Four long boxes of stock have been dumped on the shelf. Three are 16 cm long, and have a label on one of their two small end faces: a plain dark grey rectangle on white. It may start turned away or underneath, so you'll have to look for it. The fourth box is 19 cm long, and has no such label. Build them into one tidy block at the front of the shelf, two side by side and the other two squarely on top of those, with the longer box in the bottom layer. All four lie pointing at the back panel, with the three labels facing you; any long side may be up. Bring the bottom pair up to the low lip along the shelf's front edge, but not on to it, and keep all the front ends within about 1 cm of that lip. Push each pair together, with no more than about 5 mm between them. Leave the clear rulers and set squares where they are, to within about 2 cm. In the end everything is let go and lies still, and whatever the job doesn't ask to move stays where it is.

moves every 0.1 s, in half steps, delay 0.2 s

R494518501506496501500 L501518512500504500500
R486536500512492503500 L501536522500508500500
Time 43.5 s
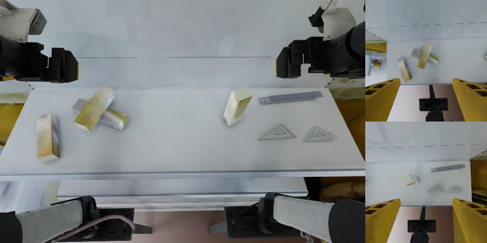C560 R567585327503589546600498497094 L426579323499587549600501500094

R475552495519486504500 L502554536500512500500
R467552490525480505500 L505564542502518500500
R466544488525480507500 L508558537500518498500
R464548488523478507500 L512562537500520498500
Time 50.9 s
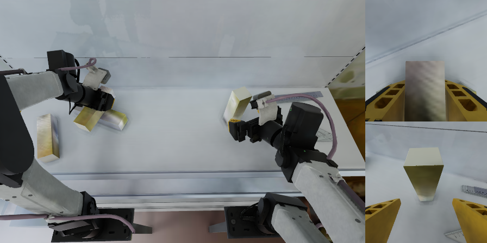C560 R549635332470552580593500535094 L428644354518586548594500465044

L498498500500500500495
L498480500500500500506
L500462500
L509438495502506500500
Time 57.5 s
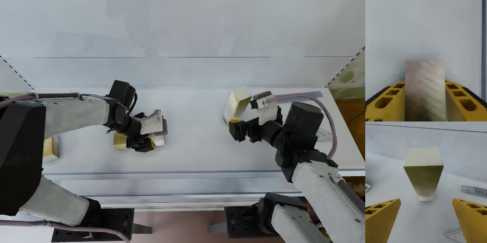C560 R549635332470552580593500535094 L475653323551586506512501401044

L500500500500500500500
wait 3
R488512521 L500500500500500500540
R479524545500498502500 L500500500500500500540
R479542549 L500500500500500500521
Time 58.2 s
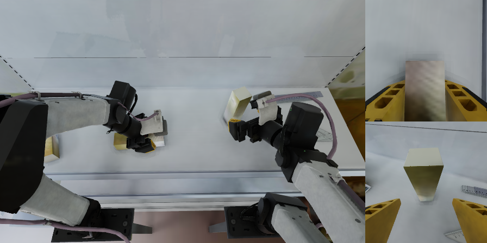C560 R549635333469550581593499536094 L475654323551586506511500401053

R487548542490504501500
R491538531492504499500
R497528525494506499500
R503520512496506498495
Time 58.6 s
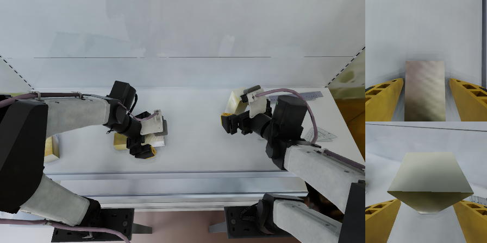C560 R544639341466549580592500540094 L475654323551586506511500401083

R507514505496506498495
R508512501496506498492
R508512501498504498492
R506512501498504498492
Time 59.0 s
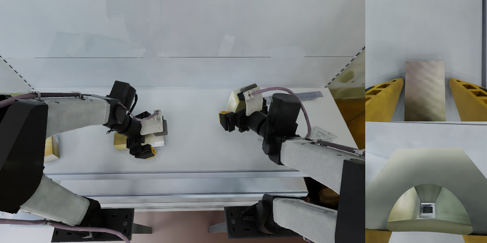C560 R543640343466550580592500539088 L475654323551586506511500401083

R506512499496504496492
R506514497496504496492
R506512497496504498492
R508512497496504498492
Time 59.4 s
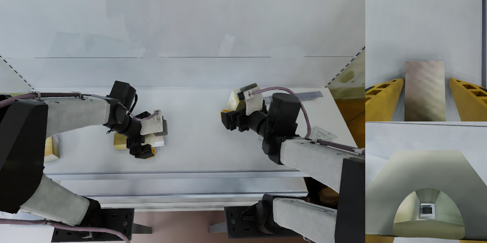C560 R543640343466549580592500539076 L475654323551586506511500401083

R508512497496504498492
R506512497496504498492
R506512497496504498492
R508512497496504498492
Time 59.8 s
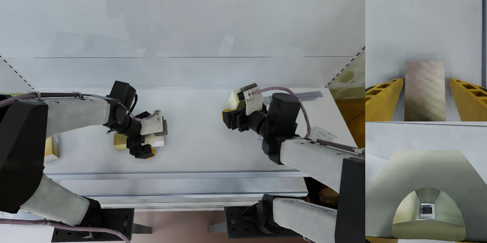C560 R543640343466549580592500539065 L475654323551586506511500401083

R508512497496504498492
R506512497496504498492
R506512497496504498492
R508512497496504498492
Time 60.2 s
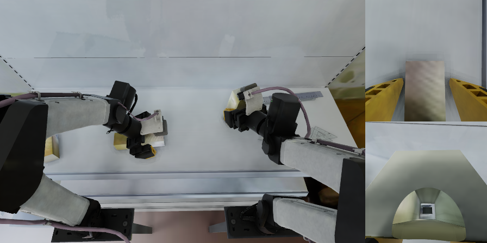C560 R543640343466549580592500539053 L475654323551586506511500401083

R508512497496504498492
R506512497496504498492
R506512497496502498492
R506512497496502498495
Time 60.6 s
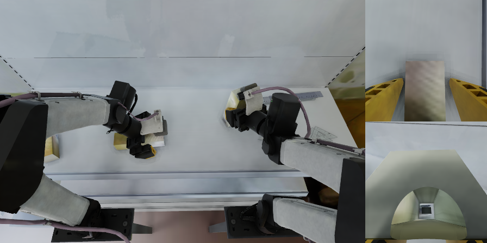C560 R543640343466549580592500539044 L475654323551586506511500401083

R506512497496502498495
R506494497496504498506 L500488504506500499500
R506476497496504496500 L501474508510500497500
R503460494492504497500 L504450514520500496500
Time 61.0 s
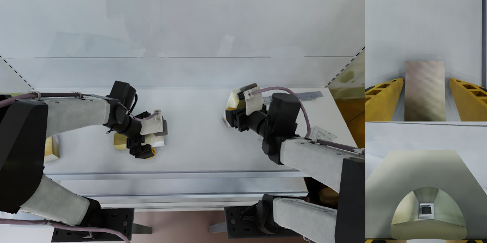C560 R543640343466550580592500539044 L475654323551586506511500401083

R502444496491504495500 L504426522529500493500
R496446496487506491500 L503412524531498492500
R493456495483510490500 L499410522528496495500
R493480489473514489500 L486422522518488500510
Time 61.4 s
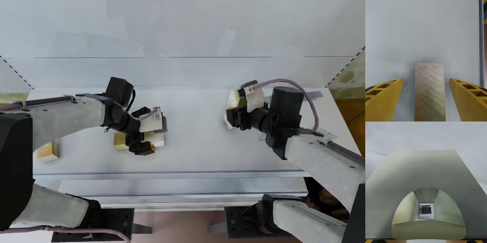C560 R542637340467559574592504538044 L475647325553584514511510401083

R496494486466516488500 L475428529514478502510
R498500486464518486500 L458442541507466507505
R498508486462518484500 L444456543501454510500
R498516484458518485500 L431470546497446512500
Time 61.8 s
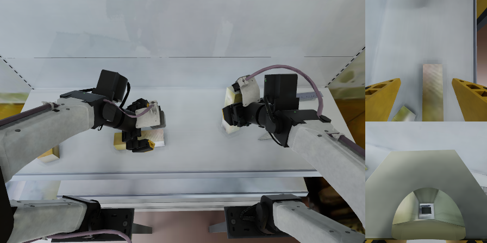C560 R539634335472574561593506535044 L474637325553582522514517402093

R496516484458518485500 L427476545495442513500
R496514484458518485500 L425476547494440515500
R494514485460518484500 L423478547494438515500
R494514483460518484500 L421482547494436515500
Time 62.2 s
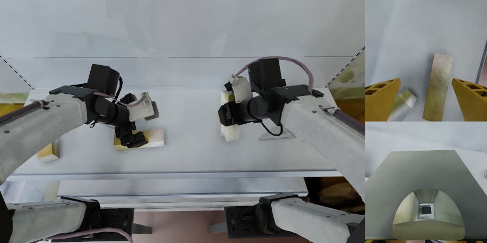C560 R537636329481590540596508528044 L466636329542586528533514407093

R492516483458518485500 L418488544492436515500
R492518481458518485500 L418492540490436515500
R490518481458516487500 L416492540490436517500
R491518477456516485500 L416490540490436517500
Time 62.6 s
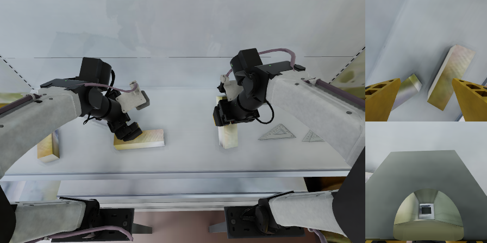C560 R534637324489598516598508520044 L456635333528590533556513418093

R489518477456516485500 L416490540490436517500
R487518477456514487500 L414490540492436517500
R485520476456514487500 L414490540492436517500
R485522476456514489500 L414488538492436519500
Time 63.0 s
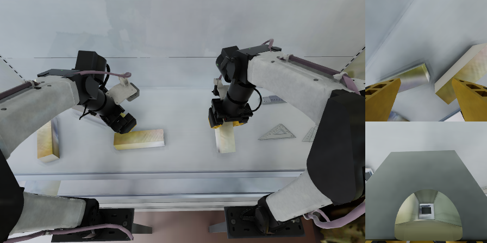C560 R532638319496599491599505512044 L446636336513594531574512434093

R483528474458512489500 L414488536492436519500
R485536476465512492500 L412488536492436519500
R487544477471510493500 L411488534492436519500
R494542483479506496500 L431488528501406506500
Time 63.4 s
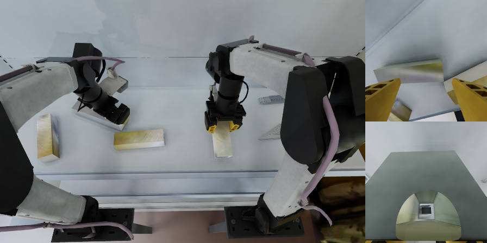C560 R530640316502595468600500506044 L436636340498597525588513455093

R496540484486504498500 L452486520511376493500
R499528488492502499500 L467486512520352482500
R500518486492502499500 L471486509524338477500
R504514481490500497500 L473486509523330475500
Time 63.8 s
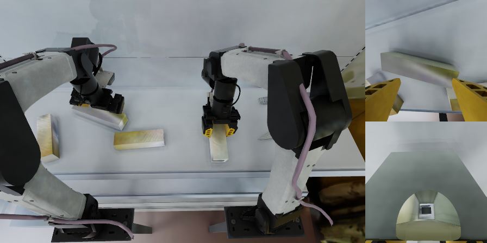C560 R528645315502592461600499503044 L430637341489597520599512494093

R504514481490500497500 L473486509523328473500
R504514481492500497500 L455488515517360488500
R504512483492500497500 L444490520508394499500
R504512483492500497500 L438490523503426508500
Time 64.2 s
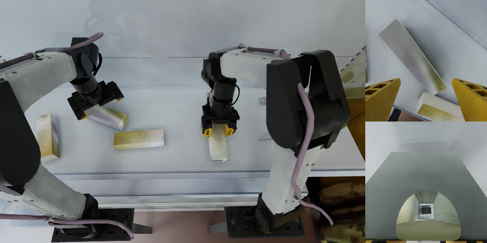C560 R528646315502592461600499502044 L432637340488598519577497564093

R504512483492500497500 L442496519501446512500
R504512483492500497500 L447496516500460514500
R504512483492500499500 L451498512500468514500
R504510483492500499500 L453498511499472512500
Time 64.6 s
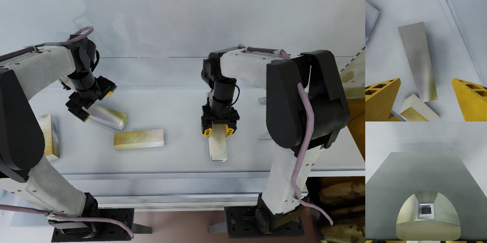C560 R528646315502592460600499502044 L428638342483598513551497586093

R504508485494500499500 L457494511501476512500
R504508485 L461496510501480512500
R504508485 L465498508501482510500
R504506485 L465502508501484510500
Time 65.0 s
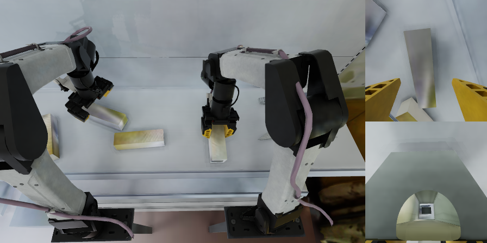C560 R528647315502591460600499502044 L426640342480598510543499590093

R503506488 L467498510501484510500
R503506488 L467494510503486510500
R503506488 L469490510503488510500
R503506488 L469488512503490510500
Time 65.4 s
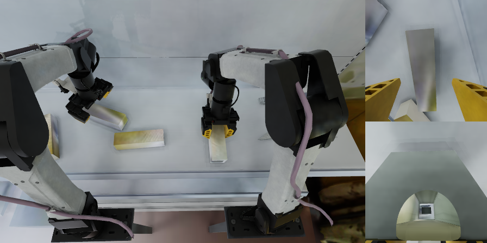C560 R528647314502591459600499502044 L425641342480598508541501591093

R505506487 L469488512503490510500
R503506490 L469488512503490510500
R501504494 L471488509503490510500
R502502496 L471488509503490510500
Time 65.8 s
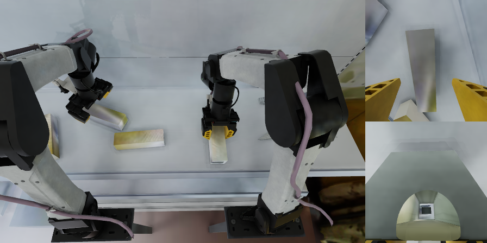C560 R528647313502591458600499502044 L425641342480598508540501591093

R502502496 L475490507503490508500
R502502496 L481492506503492508500
R502502496 L481492506503492506500
R502502496 L483492506503494506500
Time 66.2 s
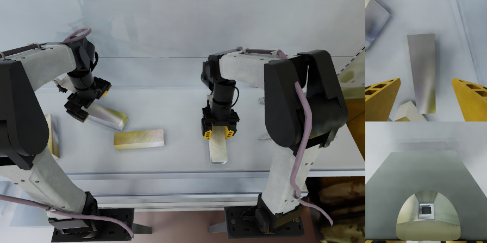C560 R528647313502591458600498502044 L424641343478597509539501592093

R502502496 L483494506503494506500
R502502496 L483494506503494506500
L483494506501494506500
L482494504501494506500
L483492506503494506500
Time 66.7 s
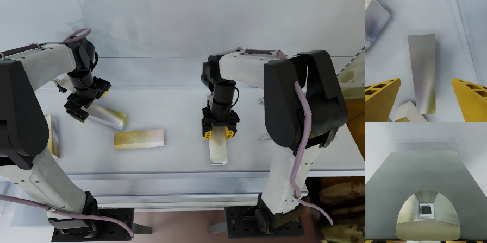C560 R528647313502591458600498502044 L424641343478597509539501592093

L482492504503494506500
L482492504503494506500
L482492504503494506500
L482492504503494506500
L482492504503494506500
L487492506503494506500
L491494505
L494496505
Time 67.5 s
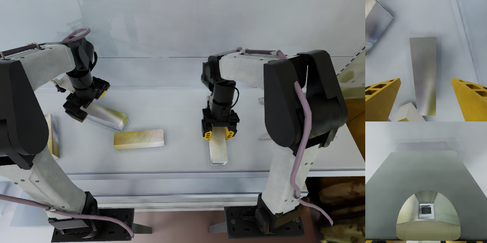C560 R528647313502590457600498502044 L422641343476597508537501593093

L496498502
L498498502
hold
R500506502498500498500
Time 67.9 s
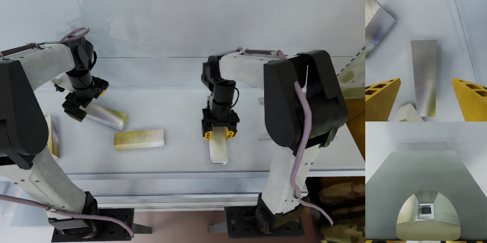C560 R528647313502590457600498502044 L422640343475596508536501593093

R502510504
R503516506496500496500
R503512508
R501506510
R501500512
R499498512
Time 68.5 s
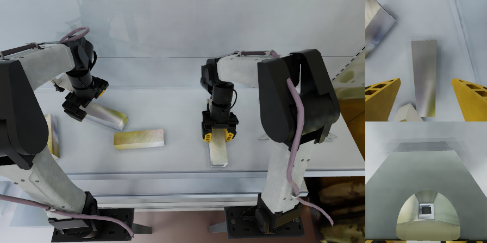C560 R529650312504589454600497502044 L422640343475596509536501593093

R499498512
R501498512
R499498512
R499498512
R501498512
R499498512
R499498512
R499498512
R499498512
R499498512
R501498512
R501498512
R499498512
R499498512
R501498512
R501498512
R501498512
R501498512
R501498512
R501498512
R501498508
R500500504
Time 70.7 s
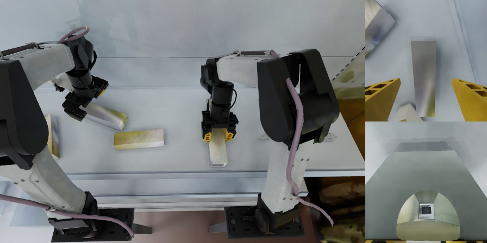C560 R528650312504589454600497502044 L422640343475596509536501593093

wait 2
R502506500498500498500
R504510498496500496500
R504516496494500497500
R504510498
R504510498496500498500
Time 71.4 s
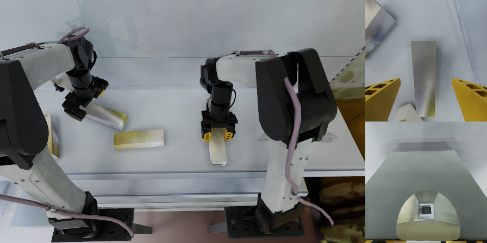C560 R528651313504588453600497502044 L422640343475596509536501593093

R504512496494500497500
R503516494494500497500
R504512496
R505512493494500497500
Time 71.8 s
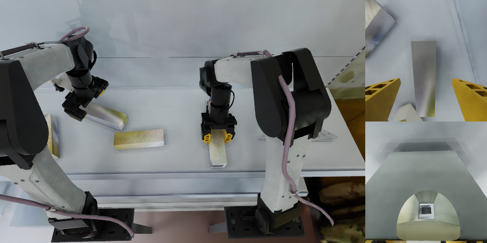C560 R529653312505587451600496502044 L422640343475596509536501593093

R505518491492500497500
R500500500500500500500
hold
hold
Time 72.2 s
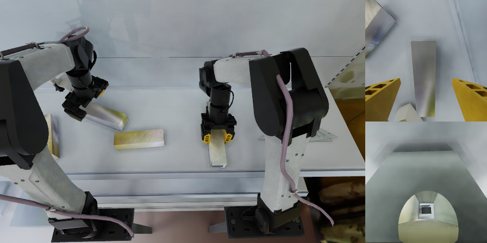C560 R529653312505586450600495502044 L422640343475596509536501593093

hold
R500500500500500500540 L498528498
R500500500500500500540 L496554496
R502500498500500500521 L496574484492498499500
L500588468484498498500
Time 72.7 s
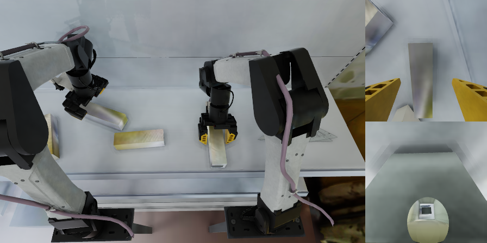C560 R528653312505587450600496502072 L421640346474596513536497593093

L503572472486498498500
L503556473490498499500
L503538475492500499495
L503528473490500499495
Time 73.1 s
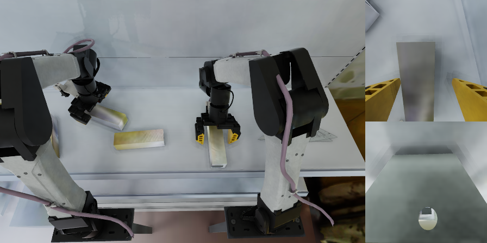C560 R528653312505587450600496502083 L421650346474596512535498594093

L503524473490500499492
L503522475490500499492
L503522475490500499492
L503522475490500499492
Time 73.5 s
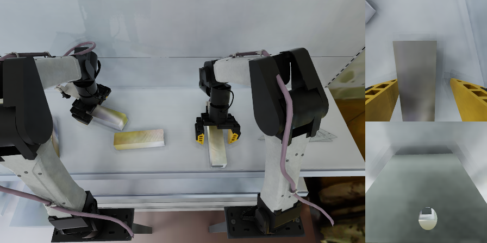C560 R528653312505587450600496502083 L421651346474596512535498594084

L503522475490500499492
L503522475492500499492
L501520478492500499492
L503512488494500499492
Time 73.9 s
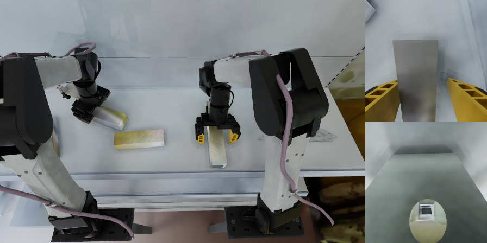C560 R529653312505587450600496502083 L421652345474596511535499594072

L501506494498500500492
L501504494498500500492
L501504494498500500492
L501504494498500500492
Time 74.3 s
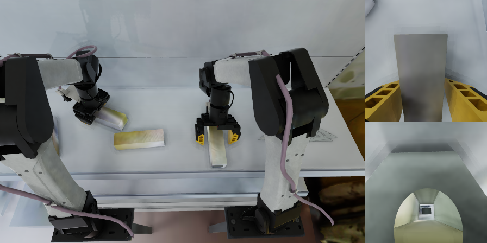C560 R529653312505586450600495502083 L421653344475596509535501594060

L501504494498500500492
L501504494498500498492
L501504494498500498492
L501504494498500498492
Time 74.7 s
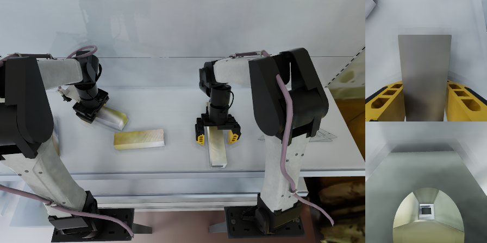C560 R529653312505586450600495502083 L421653344474596509535501594048

L501504494498500498495
L503504494498500498495
R498490504504500502500 L503486494498500498506
R497480506508500503500 L503466494
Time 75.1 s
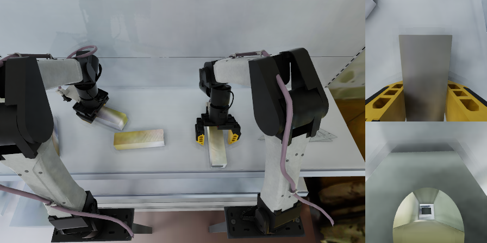C560 R529653312505586450600495502083 L421653344474596509535501594047

R497468510513500505500 L514438496500504498500
R495458513517500506500 L525412503506510499500
R497466510515500504500 L524408519514510500500
R495458511517500506500 L549390527522520499500
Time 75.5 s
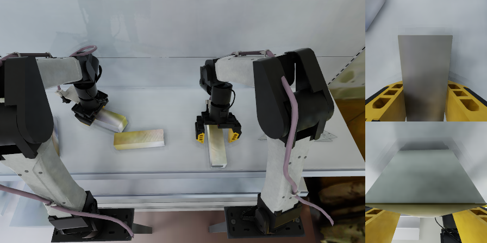C560 R528651313504589454600497502083 L421652339475597501535508593047

R495448511519500508500 L577380519520532498500
R499444512521500506500 L592388510518538498500
R503446510519500506500 L592398514520540498500
R507454507515500504500 L589412508518538496500
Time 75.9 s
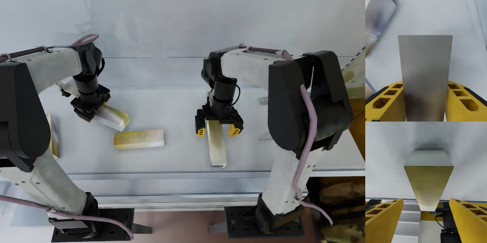C560 R527644315500593463600500502083 L428640338475597504542507590047

R507468505510500503500 L565432509516530496500
R517470508512500501511 L567436506515530494500
R527466509516500500511 L577436501513534494500
R535462508518500500505 L594430497513540494500
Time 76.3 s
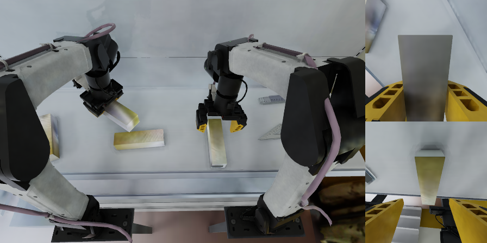C560 R528638316498596471600503502085 L438633337476597510556505583047

R527472505514498500500 L573436504515530494500
R534478502514498498500 L573442502515530492500
R544482501516498496500 L578448497513534492500
R555478504520498498500 L594448493513540492500
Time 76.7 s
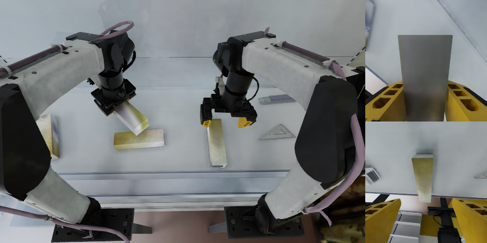C560 R531633317497598479600503501092 L448629335478597514568504574047

R561476505526498497500 L600452493515542492500
R565478507526496497500 L602456490515542490500
R565480505526496495500 L597462487513540490500
R565482507526496495500 L597472487511540491500
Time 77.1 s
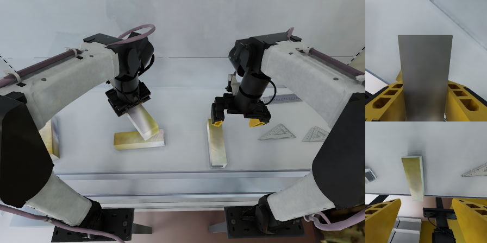C560 R540630317497599490600503499092 L460627333481597518580504561047

R565484505526496495500 L599480489513540490500
R565482503524494495500 L601488486511540491500
R563482503523494493500 L597502483507540493500
R561482505524494495500 L592516479503540494500
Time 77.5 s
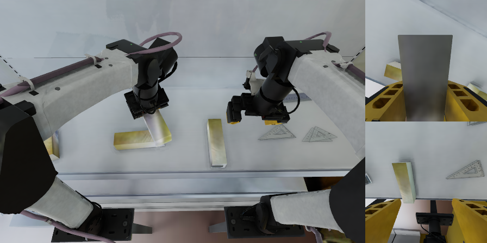C560 R550627317499600504600502498092 L474627331487596525589501545047

R561484505524494495500 L590530478502540496500
R543490503516492496500 L564526479498532498500
R538490502516492496500 L560532477498530500500
R543488503518494498500 L564540479500530498500
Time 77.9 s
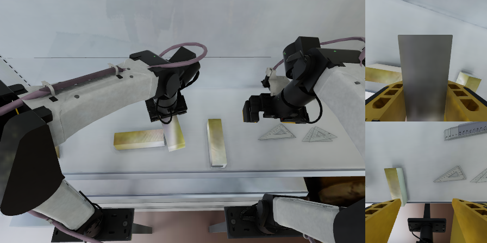C560 R561625318501598518600499496092 L487630330494595530596497528047

R549484505522494498500 L572548476500534498500
R533486504516492500500 L552538476496528500500
R523490503512490503500 L540532479498522500500
R519494506512492503500 L536530484500518498500
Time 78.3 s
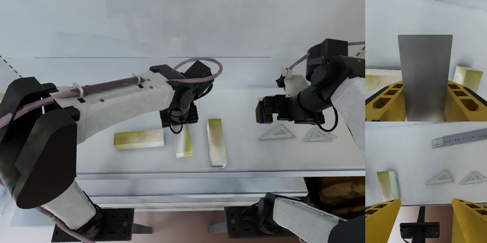C560 R569623318505596528600496495092 L495637328498595531599497516047

R519494506512494503500 L534532484500518498500
R515492506512494503500 L528530483498516500500
R511494507510494503500 L526524485498516500500
R505496506506494503500 L525516487498514498500
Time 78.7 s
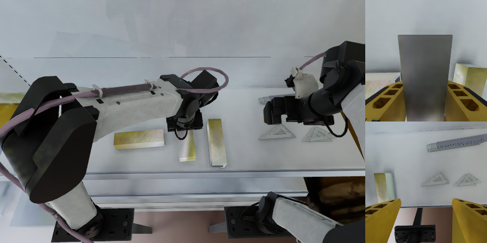C560 R573622318505594533600496496092 L499642327500595531599497511047

R505496506506494503500 L521514488498512498500
R507496505506494503500 L519514488498512498500
R509494507508496503500 L519516486500512498500
R507494507508496503500 L519518486498512498500
